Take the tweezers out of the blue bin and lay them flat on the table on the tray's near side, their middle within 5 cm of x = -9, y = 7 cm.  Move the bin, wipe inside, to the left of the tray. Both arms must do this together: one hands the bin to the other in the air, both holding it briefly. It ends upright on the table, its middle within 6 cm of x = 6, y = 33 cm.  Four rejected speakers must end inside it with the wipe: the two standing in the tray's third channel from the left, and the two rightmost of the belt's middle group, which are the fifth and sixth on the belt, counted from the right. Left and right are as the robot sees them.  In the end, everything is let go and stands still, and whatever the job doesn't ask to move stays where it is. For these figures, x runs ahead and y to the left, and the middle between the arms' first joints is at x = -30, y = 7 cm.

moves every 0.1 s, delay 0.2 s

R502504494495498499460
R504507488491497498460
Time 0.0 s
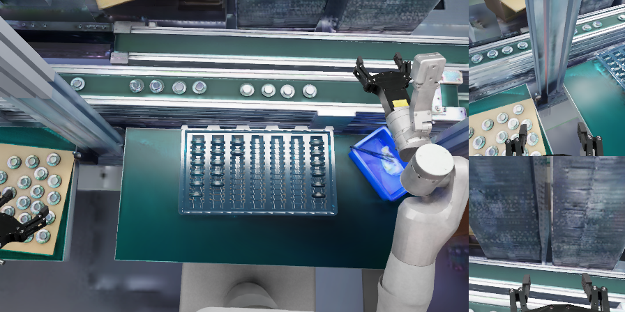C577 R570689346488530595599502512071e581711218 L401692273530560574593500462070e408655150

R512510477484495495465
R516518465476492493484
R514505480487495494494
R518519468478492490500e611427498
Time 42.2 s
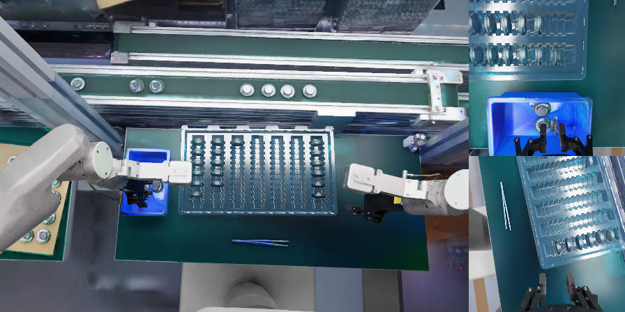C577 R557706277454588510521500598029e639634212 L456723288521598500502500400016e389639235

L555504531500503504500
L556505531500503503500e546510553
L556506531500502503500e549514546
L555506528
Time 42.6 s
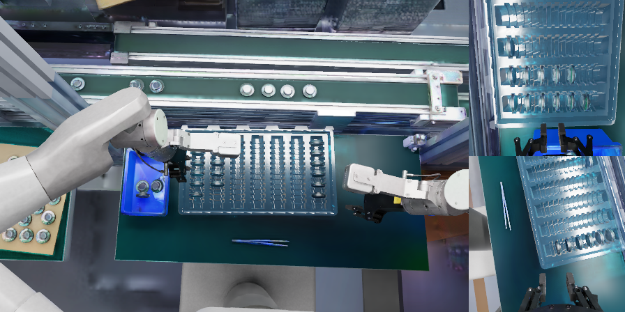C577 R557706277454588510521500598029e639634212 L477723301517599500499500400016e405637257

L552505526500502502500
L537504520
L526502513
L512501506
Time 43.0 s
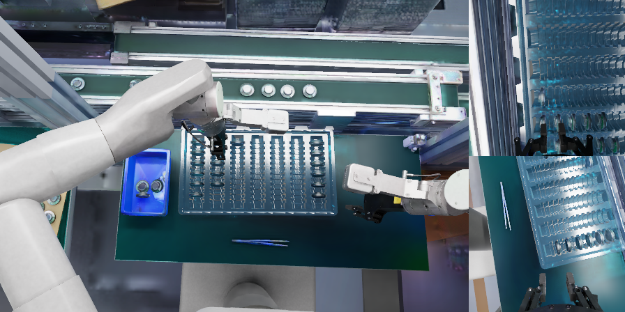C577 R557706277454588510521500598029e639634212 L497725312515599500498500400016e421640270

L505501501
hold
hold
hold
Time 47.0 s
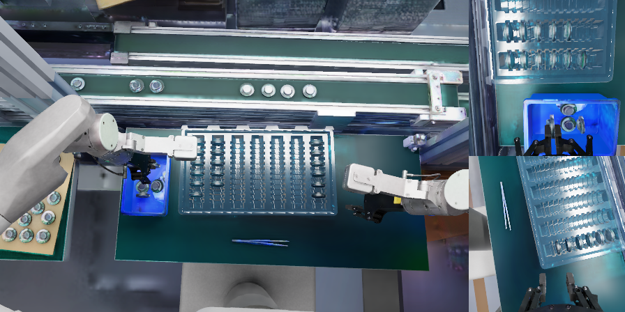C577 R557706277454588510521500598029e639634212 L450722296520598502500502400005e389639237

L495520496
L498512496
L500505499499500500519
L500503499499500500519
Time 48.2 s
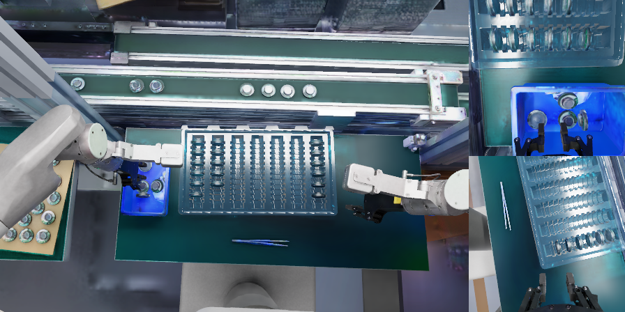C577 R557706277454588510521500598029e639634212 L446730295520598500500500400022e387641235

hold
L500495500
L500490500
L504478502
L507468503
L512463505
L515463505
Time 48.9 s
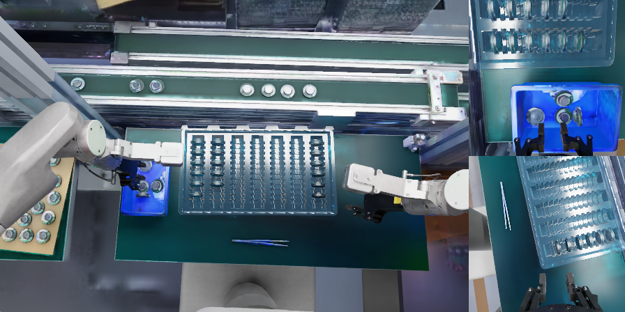C577 R557706277454588510521500598029e639634212 L447723294520598499500499400022e387639235

L513471505
L510480504
L506490502
L503496502
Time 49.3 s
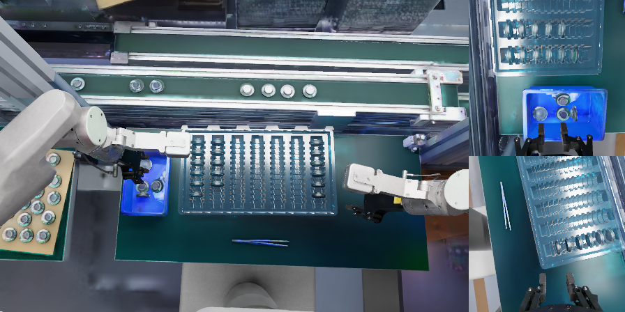C577 R557706277454588510521500598029e639634212 L452712295520598500500500400022e388637236

hold
hold
hold
hold
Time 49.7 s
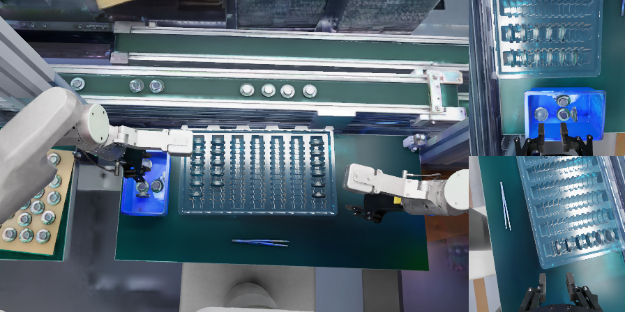C577 R557706277454588510521500598029e639634212 L452711296520598500500500400022e389636237

hold
hold
hold
hold
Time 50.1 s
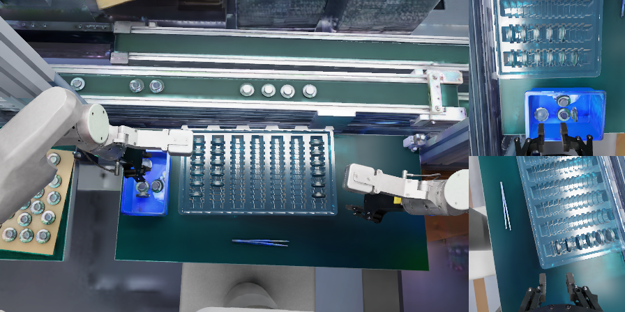C577 R557706277454588510521500598029e639634212 L453711296520598500500500400022e389636237

hold
hold
hold
hold
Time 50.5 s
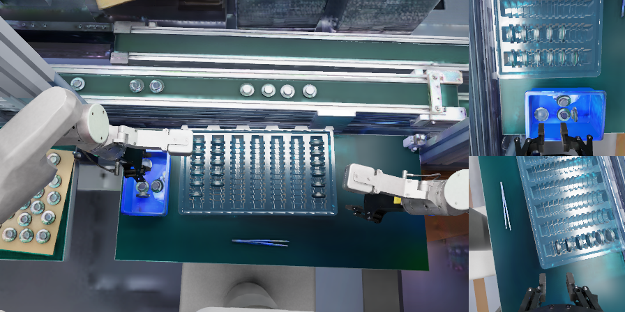C577 R557706277454588510521500598029e639634212 L453711296520598500500500400022e389636237

hold
hold
hold
hold
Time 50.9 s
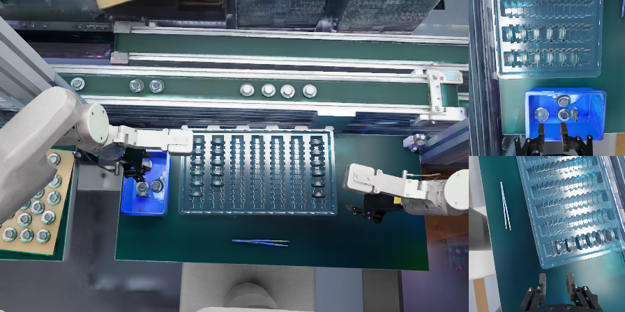C577 R557706277454588510521500598029e639634212 L453711296520598500500500400022e389636237

done
